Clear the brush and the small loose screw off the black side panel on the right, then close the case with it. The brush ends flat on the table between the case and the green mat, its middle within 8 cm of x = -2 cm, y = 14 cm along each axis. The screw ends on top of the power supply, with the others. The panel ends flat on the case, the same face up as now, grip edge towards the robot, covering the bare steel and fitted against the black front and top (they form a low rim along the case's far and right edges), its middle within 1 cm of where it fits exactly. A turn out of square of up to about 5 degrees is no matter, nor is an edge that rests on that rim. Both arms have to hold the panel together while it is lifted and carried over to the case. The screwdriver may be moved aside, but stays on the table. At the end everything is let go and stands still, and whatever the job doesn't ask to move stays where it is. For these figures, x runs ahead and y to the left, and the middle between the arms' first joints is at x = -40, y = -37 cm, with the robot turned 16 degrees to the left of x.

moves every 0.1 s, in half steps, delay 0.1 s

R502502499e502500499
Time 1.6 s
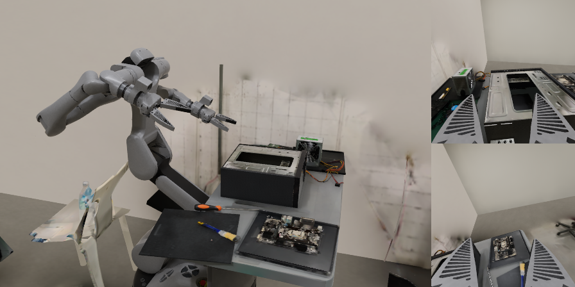C520 R469605599587536468457529415119e334625629 L524655737587535466463501407119e394603829

R508506497e503502497
R515514494500498500500e508504493
R525520493501494502500e512506487
R531528493503494501500e515506484
R538540494501492504500e518508485
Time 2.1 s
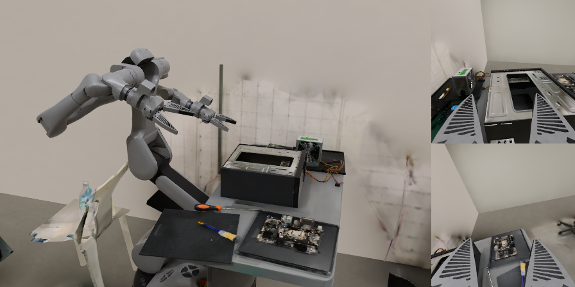C520 R473609598588538470458529414119e336626628 L524655737587535466463501407119e394603829

R543550495501492504500e520510484
R546562498500490506500e520510484
R549576505499490509500e520510484
R549590512498488511500e520510486
R546602519498486511500e519510489
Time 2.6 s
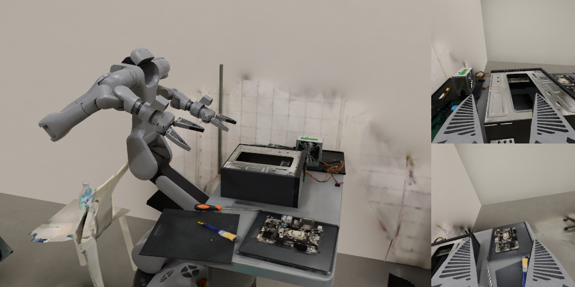C520 R484627598587544477463526411119e341629624 L524655737587535466463501407119e394603829

R540614528497486514500e516508490
R533624537495484517500e515506488
R525628544492482518500e514504486
R514632550491482521500e513502489
R504632556491480521500e511500490
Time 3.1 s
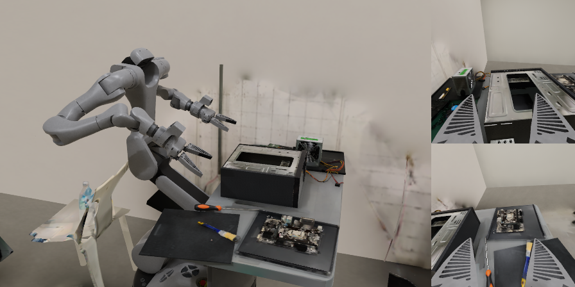C520 R492660608581557487473517405119e344630622 L524655737587535466463501407119e394603829

R494628558490480519500e505498492
R481624558490480519500e502496493
R476612556491480516500e502496493
R472598551491480516500e502496493
R469582543492482514500e502496493
